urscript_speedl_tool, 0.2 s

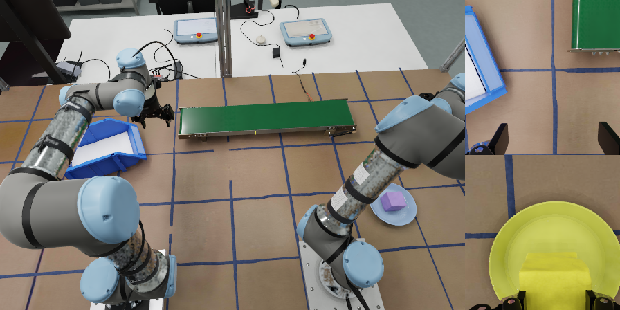R 739 1005 677, -1 100 0, 100 1 5, 52. L -305 853 639, 0 100 0, 100 0 6, 87. Camera 1096, -2 86 51, 100 2 0

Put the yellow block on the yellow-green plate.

speedl(in_tool([0.001, 0.009, 0.059, 0.00, 0.00, 0.00]), a=5) # right
rq_move(222) # right
speedl(in_tool([0.000, 0.000, 0.000, 0.00, 0.00, 0.00]), a=5) # left
rq_move(1) # left
